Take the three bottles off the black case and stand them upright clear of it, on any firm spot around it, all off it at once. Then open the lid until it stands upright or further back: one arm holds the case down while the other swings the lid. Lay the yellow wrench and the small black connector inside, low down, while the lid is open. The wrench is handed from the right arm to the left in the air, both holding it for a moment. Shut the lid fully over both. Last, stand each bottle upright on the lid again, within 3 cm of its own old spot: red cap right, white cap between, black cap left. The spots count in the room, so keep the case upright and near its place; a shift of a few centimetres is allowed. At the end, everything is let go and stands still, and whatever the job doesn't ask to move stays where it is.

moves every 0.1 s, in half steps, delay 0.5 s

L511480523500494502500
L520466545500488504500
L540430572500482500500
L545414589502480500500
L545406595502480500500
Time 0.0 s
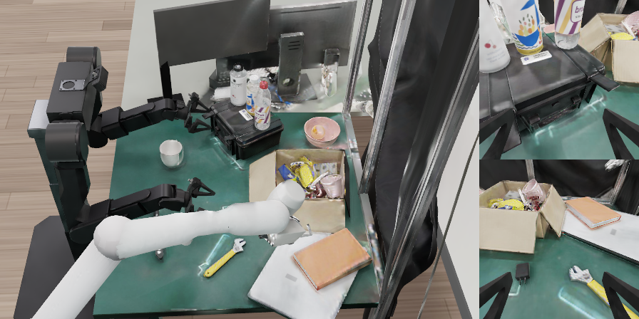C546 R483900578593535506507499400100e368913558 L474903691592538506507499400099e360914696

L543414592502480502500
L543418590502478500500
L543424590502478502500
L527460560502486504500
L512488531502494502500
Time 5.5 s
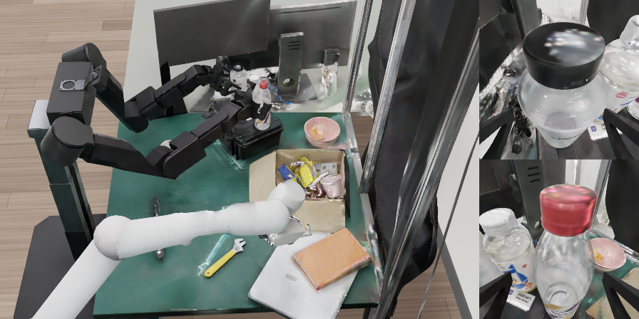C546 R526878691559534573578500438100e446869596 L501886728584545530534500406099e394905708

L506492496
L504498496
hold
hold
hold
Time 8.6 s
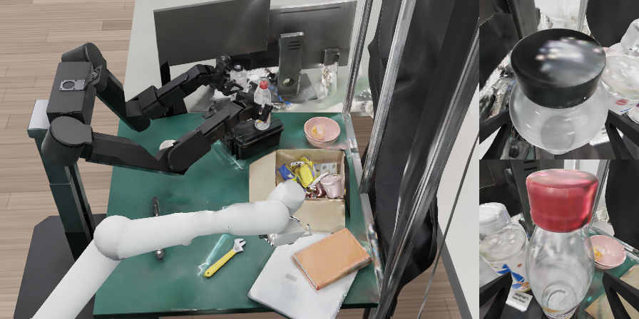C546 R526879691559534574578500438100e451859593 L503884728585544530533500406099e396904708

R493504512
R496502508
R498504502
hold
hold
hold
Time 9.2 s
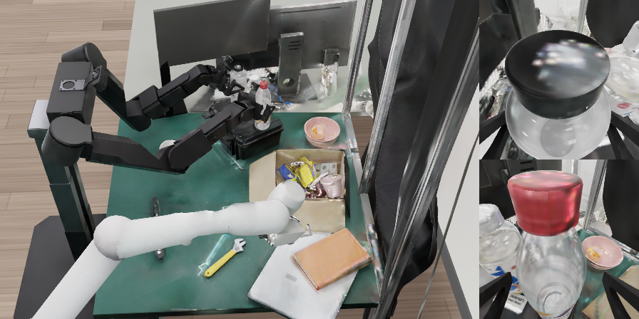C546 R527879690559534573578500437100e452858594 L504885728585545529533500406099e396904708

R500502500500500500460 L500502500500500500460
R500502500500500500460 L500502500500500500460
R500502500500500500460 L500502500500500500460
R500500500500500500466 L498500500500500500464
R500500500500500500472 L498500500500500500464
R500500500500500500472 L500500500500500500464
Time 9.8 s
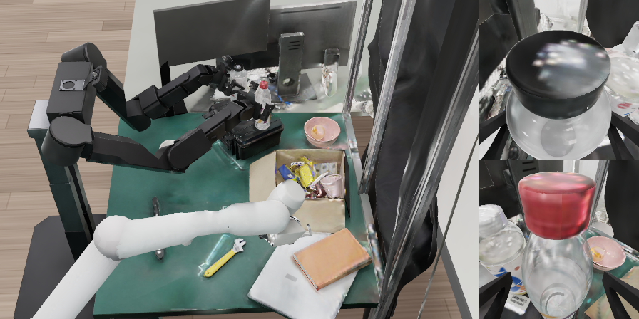C546 R527879691559535573578500437085e452858594 L504885728585544529533500406086e396904708

R498468496500500500472e511482487 L498470500
R496436492e515472477 L498442498
R488430469498502494490 L495428478500504496490
R487436441502510494490 L492418454503510490490
R481458439504510496490 L493420446503510488490
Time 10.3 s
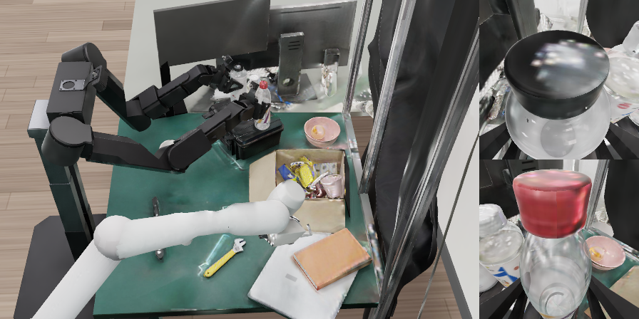C546 R527879691559535573578500437059e452858593 L504885728585544529533500406066e397903708

R473488440504510498490 L491440435503512488490
R469500438504510498490 L488458427501514490490
R468502430504512496490e484536431 L483474413498518492490
R483498445502510496490e491520447 L483484435498512492490
R477500451500506496490 L479492437500512494490
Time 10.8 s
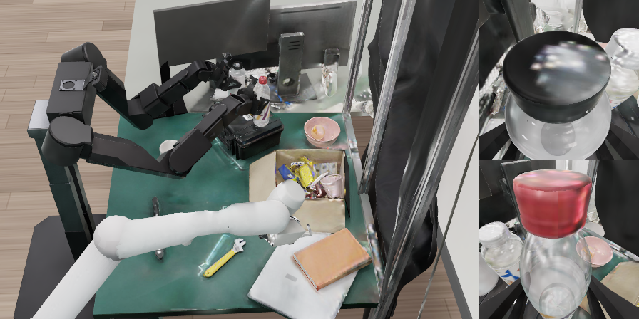C546 R526869684563536569574500433059e453857586 L502879724583550526530500405066e399902709

R471502446500510498490 L478492429500514496490
R463510436500510500490 L477488413498516494490
R479508445500508498490 L483486435498512494490
R481504445502510496490 L481486439498510496490
R475502439502514498490 L477486435500512496490
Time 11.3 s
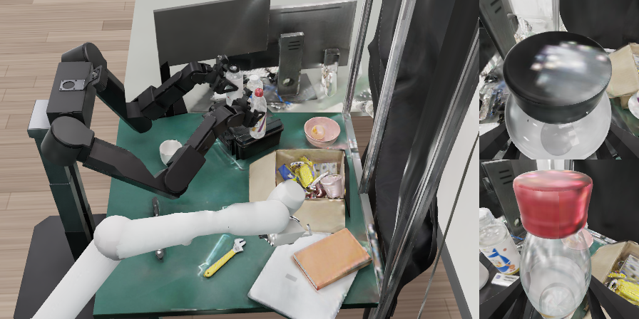C546 R522870668571535561565501424059e450865571 L499875710586547518520500402066e399904705

R466506432502512500490 L474488415498516494490
R481504445500510498490 L479490435498512494490
R483498445500510496490 L479488441498510494490
R479496437502512496490 L477486435498512494490
R470504426502514498490 L472488414496516496490
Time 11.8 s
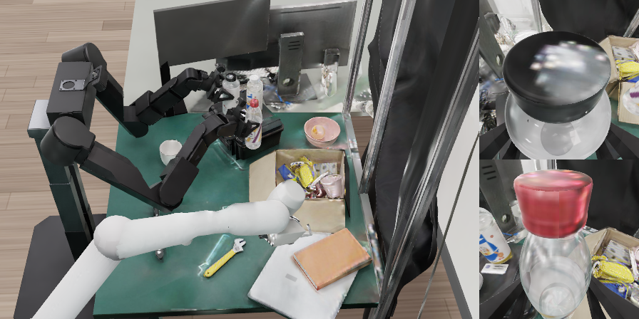C546 R516873655577536553557501418059e445871562 L496875696588547509510501400066e397906701

R483506437500512500490 L477490435498512496490
R481500445502510498490 L479486441498512494490
R479494437504514496490 L477486437498512494490
R470504424502514498490 L472486418496516496490e495506478
R481506439500512500490 L477486435496512496490e499502488
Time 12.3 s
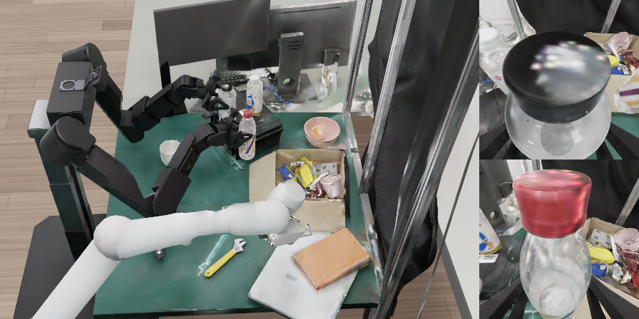C546 R511877640582536544547500412059e440875553 L492875681588547499499500400066e395908696

R483498443500512498490 L479486441498512494490
R479494439502512496490 L479488437498512494490
R470502424502514498490 L476492421496516496490
R481506435500512498490 L481488437494512496490
R481498445502510498490 L485488439496512496490e508498492
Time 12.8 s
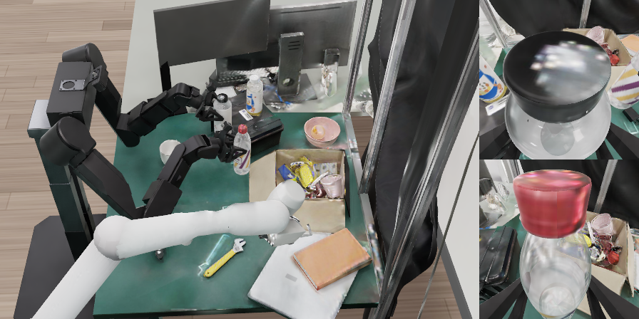C546 R507880625586537535538500407059e433878543 L488876666587547490488501401066e394909691

R479496439502514496490 L488490433496514496490e512496497
R472500424500516496490 L488494417500518496490
R481504439500512498490 L497494450500510496490
R481498443500512498490 L503496446498510496490
R479496435502514498490 L506496430496514498490e525492489
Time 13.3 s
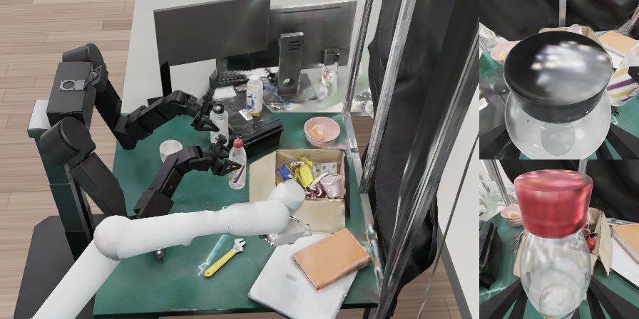C546 R502882613589536527528500404059e426880535 L486877654586547482480499402066e394909688

R474502423500516498490 L507498414496518498490e533488488
R481504437500512498490 L509488440498514494490
R485498443500512496490 L515490451498512496490
R486496433502516498490 L519494437496514496490
R482502419500518498490 L524494421496518496490
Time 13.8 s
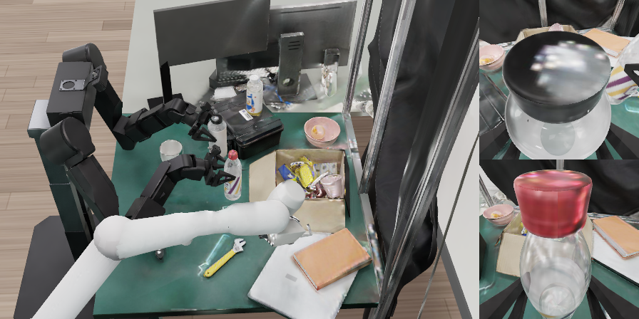C546 R498884599592536517518500402059e420881528 L484880639583548473469500405066e396909687

R487500437500514498490 L515490439496512498490e540482494
R493500444500514498490 L521492445498510496490e544478500
R497498434502518498490 L529492439500516492490
R496504418500522498490 L537504438500516496490
R497504436498516500490 L526504457500510498490
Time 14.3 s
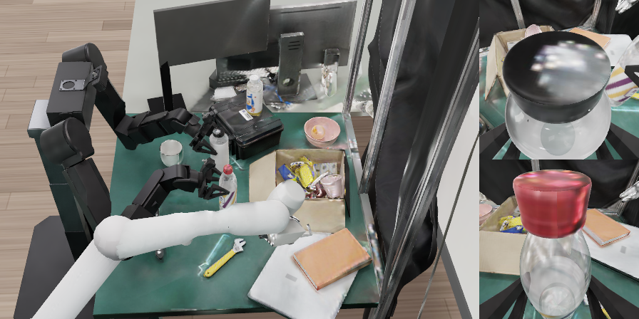C546 R494887583593536504504500400059e412881521 L488883625580547462457500410066e401907686

R501504440500516500490 L525498449498512498490e540476492
R510506426500520500490 L531490436494516496490e551468491
R513512409498526502490 L546494434500516494490
R508508430498520502490 L534496462500508496490
R513506437500518500490 L529500451498510498490
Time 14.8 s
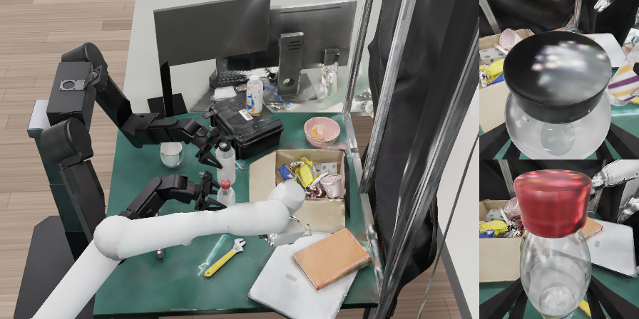C546 R493888569594534492492500400059e406880516 L494889614575548455448501414066e410903684

R518508429500522500490 L530498433496516498490e547464478
R521512411498528500490 L542494424496516498490e561450473
R515506437500518500490 L533488448500510494490
R517504439500518500490 L529496449498510498490
R522504429500524500490 L531500436496516496490
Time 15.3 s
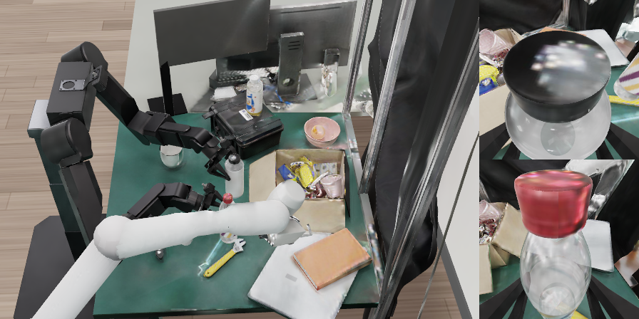C546 R496889557592534480479500402059e404879514 L500892605571547448440500420066e417898683

R527506415500528500490 L542496424498516498490
R523496443500518498490 L531490446500510498490e548448472
R521506449502518498490 L522504455498508498490e539456478
R523520443502520498490 L522520455500510494490
R521522441502520498490 L524526463500508498490
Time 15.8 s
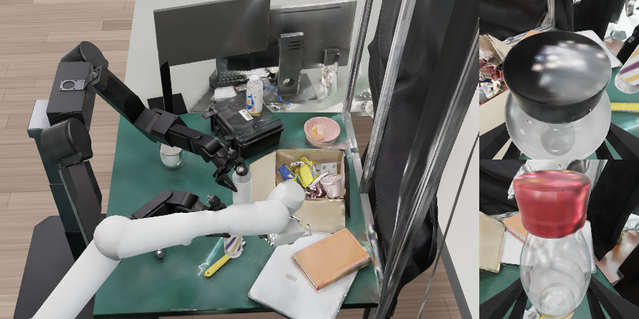C546 R500893540586535463461499408059e403879514 L509897593564546438431500428066e426890680

R512530463502512498490 L511528473
R507536484502506498490 L501518478
R500546494 L497510476
R494540496 L495498472e511484487
R493530490 L491498472e511484489
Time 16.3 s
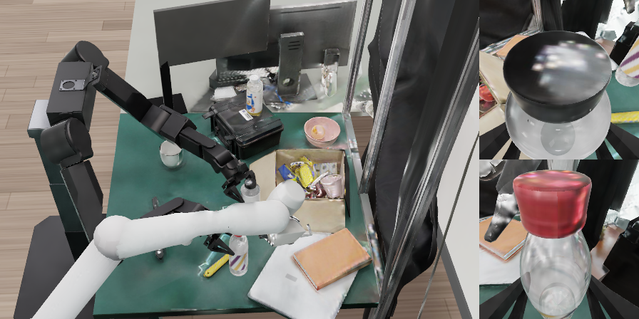C546 R504897527579535450447499415059e404881516 L516905585559546434426499433066e434882675

R499518490 L497492478500504494490
R496524494 L507488490
R494520496 L507482488
R494518496 L505484486
R496514494 L505486486
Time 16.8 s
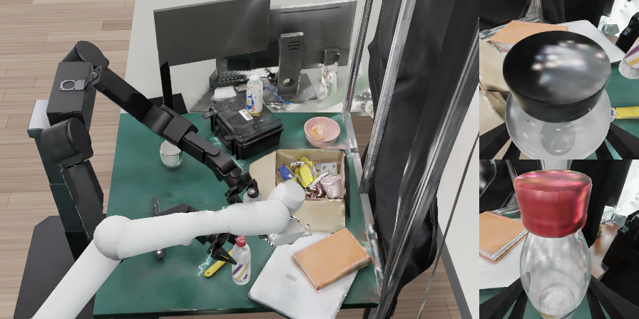C546 R506904525579533449446499416059e404885519 L515914584558547434425499434066e435880673

R496518494 L503490486e512482497
R496522496 L501494486e512482495
R496518494 L499498488502504496490
R496512494 L500494492
R496506494 L500494492
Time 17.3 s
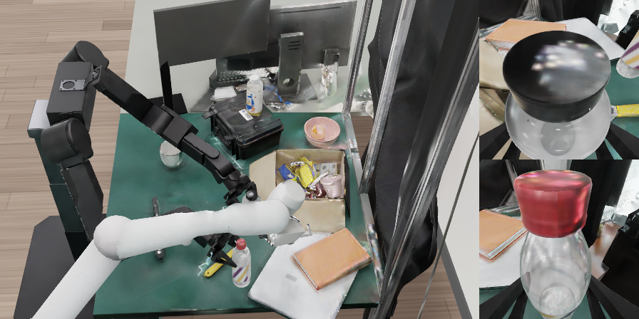C546 R506907525579533449446499416059e403886521 L515915584559546434426499433066e436880672

R496506494 L500494492
R496506494 L500494492
R496506494 L500494492
R494506494 L502496496
R494506496 L502496498
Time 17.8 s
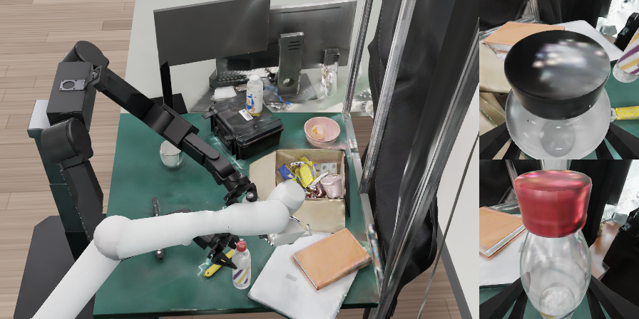C546 R506909525579533449446500416059e403887522 L515916583559545433425499434066e437878672

R496504498 L500496496
R496504498 L500496498
R496504498 L500496498
R496504498 L500496496
R498504500 L500496496
R498504500 L500496498
R498504500 L500496498
L500496498
L500496498
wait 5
R498504500500500502534 L500498498500502500526
R498504500500500502534 L500500498500502500526
R500500500498500500529 L500498498500500500524
R508484500498500496509 L496508500500500502506
R508480502 L475500521
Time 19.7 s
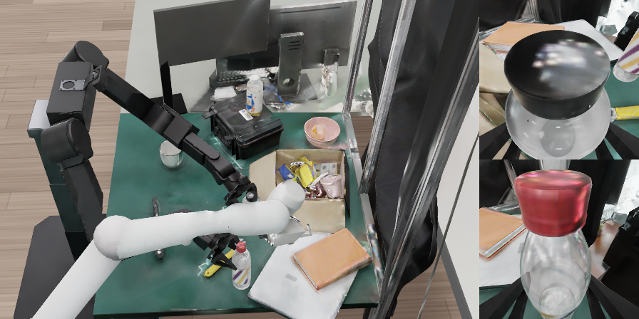C546 R506910525579533449445500416059e402888522 L515916583559545433425499434066e437878672

R506482504 L458488542
R504480506 L447476557496500498500
R502482508 L452480570498496500500e467536590
R501482512 L457482554e474522571
R499484514 L467478552498492496500
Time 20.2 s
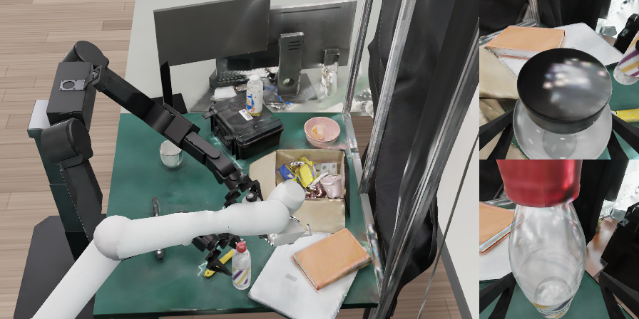C546 R504912524577536448444499417091e401888522 L516914583559546434425500434090e436878675

R497484514 L475486563498482498500
R497484514 L472496567498482500500
R495486514 L486494577498478500500
R493488512 L492486580498474498500
R493490510 L492488570498478498500
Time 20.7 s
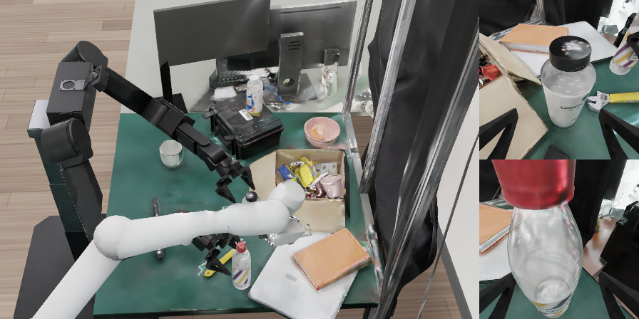C546 R504912524577536447444500417091e401888522 L508906596563545436429501430090e431884689

R491488510 L488494569498478500500
R489486509 L492494580498472500500
R491486510 L490496572498476500500
R491488512 L490496572500478498500
R491486510 L492492578500474498500
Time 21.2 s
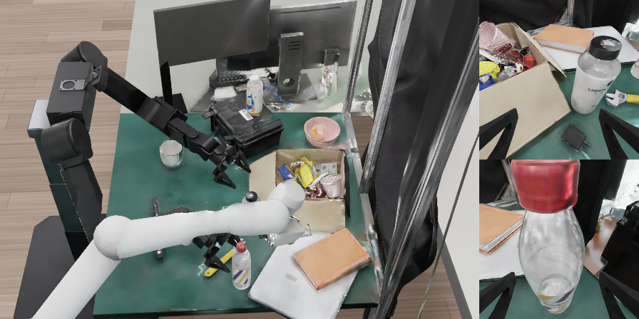C546 R502911526577536448444501417091e401888522 L507902612575543450444502417090e424889697

R491488510 L492496576498476500500e463522520
R491486510 L492496574498476500500e465522516
R489488509 L490498578498472502500
R489488509 L490494568500478500500
R489488509 L492492574500478498500
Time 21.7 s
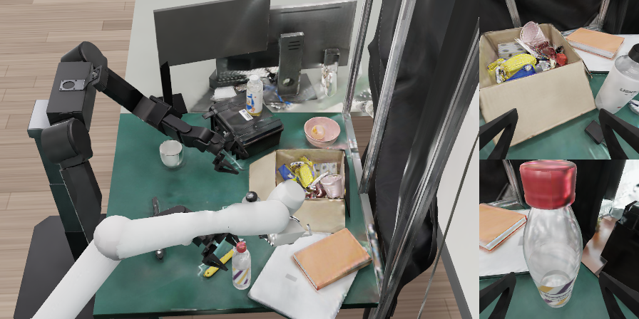C546 R500910528577536448444501417091e400888521 L507898628586541469465503407090e419892701

R489486511 L494494584500472498500
R491486512 L492500576500476500500
R491488510 L492500572500476502500
R491488510 L492496582500472500500
R491488510 L492496574500476500500
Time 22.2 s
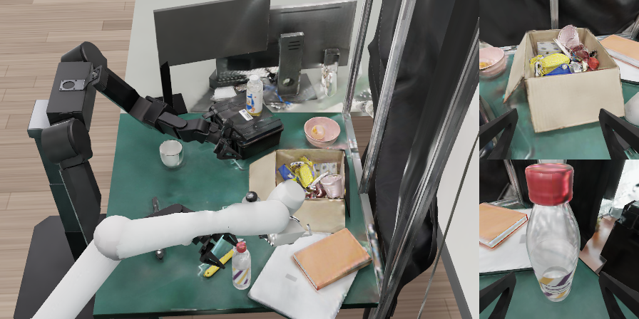C546 R498909529577536448444501417091e399888521 L508893644591539487485502401090e415895704

R491486510 L492498578500476500500
R489486509 L492496582500472500500e479510511
R489488509 L492496578502474500500e481510509
R489488511 L492500572498476500505
R489488511 L492500574500474500505
